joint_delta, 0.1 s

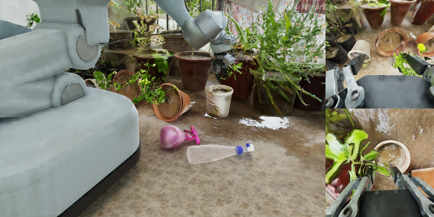R joints -34 54 5 74 134 32 71, 567 -382 190, 28 -8 -96, -88 38 -29, 39. L joints 115 -72 -30 -123 -12 14 -2, 299 210 230, 81 -13 -58, -16 -99 0, 101. Camera -751 -741 588, 82 43 -39, 47 -88 0

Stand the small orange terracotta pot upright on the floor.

R465488511559507512498510
